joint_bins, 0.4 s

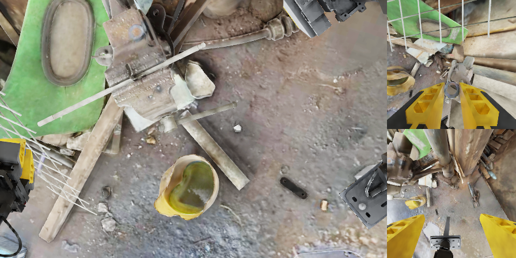R joints -13 77 97 -83 -5 -11, 278 -298 689, 47 -1 -88, 0 -100 1, 94. L joints 10 92 77 -37 40 -47, 417 215 603, 58 -55 -60, 39 -46 80, 23. Camera 112 -94 1275, 22 9 -97, -60 -77 -21

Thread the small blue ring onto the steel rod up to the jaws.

128 128 128 128 128 128 255 129 150 138 139 129 90 50
